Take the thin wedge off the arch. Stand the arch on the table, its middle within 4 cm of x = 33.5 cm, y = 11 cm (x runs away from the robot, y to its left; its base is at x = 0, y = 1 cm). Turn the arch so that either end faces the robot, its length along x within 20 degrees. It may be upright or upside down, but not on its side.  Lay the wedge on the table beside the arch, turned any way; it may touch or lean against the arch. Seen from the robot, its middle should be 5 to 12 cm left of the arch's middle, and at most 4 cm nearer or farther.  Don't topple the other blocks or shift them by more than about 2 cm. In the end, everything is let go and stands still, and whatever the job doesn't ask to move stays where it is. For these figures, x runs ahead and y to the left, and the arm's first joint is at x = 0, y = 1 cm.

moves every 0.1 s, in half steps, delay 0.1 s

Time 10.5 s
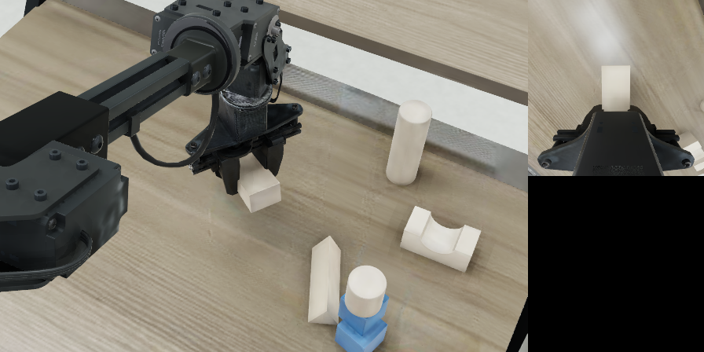C552 R490625346500600499410500455028

R446500517502510500490
R438500518502520500490
R423500523502520500490
R444502517500510500490
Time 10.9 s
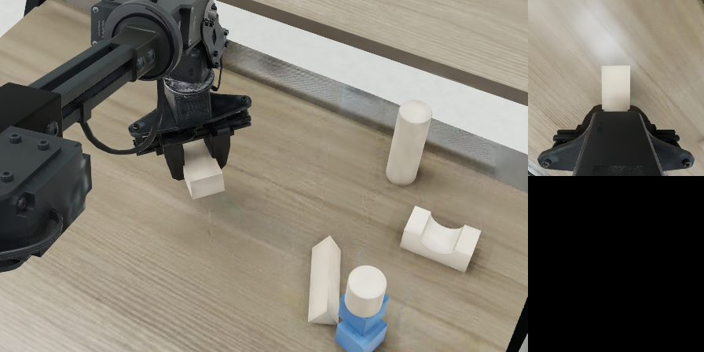C552 R479625349500600499405500468028

R446508517502510500490
R440516518502520500490
R427522523500520500490
R448516515500510500490
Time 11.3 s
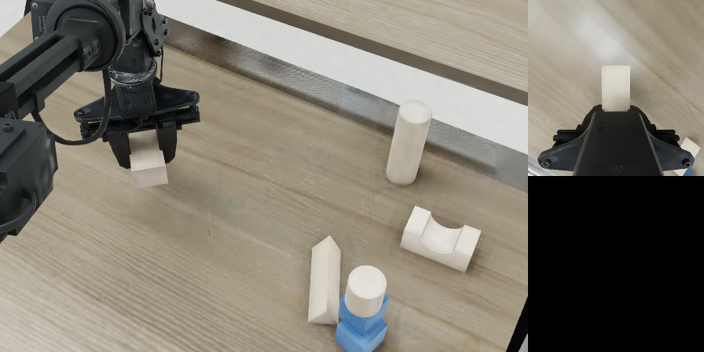C552 R468625352500600500402500480028

R460536514500510500490
R469550513502518500490
R467556509498516500490
R475540506498510500490
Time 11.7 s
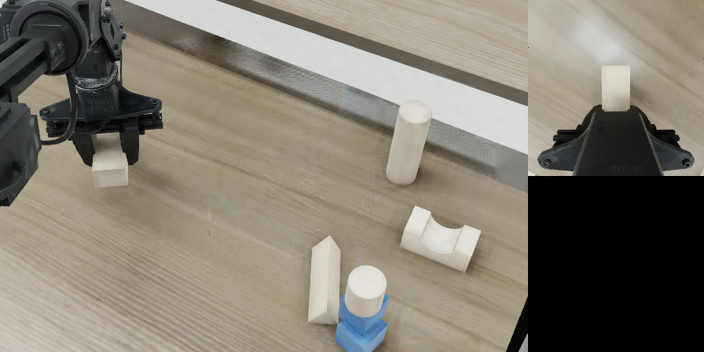C552 R460631356500600502400501490028

R486536503498508500490
R494536501500508500490
R496536500498506500490
R496532496496506500490
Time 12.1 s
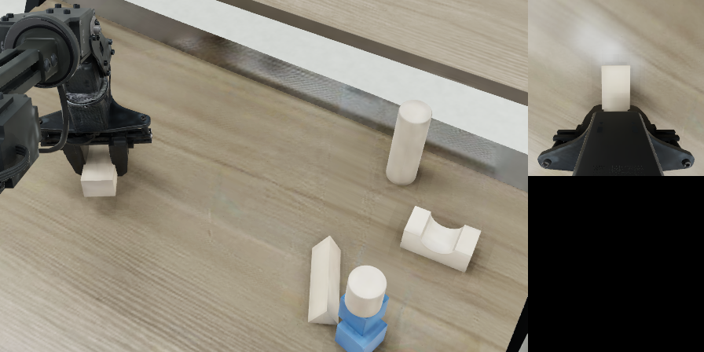C552 R458636357500600502400500496028

R496528498
R498522498
R498524498
R500524498
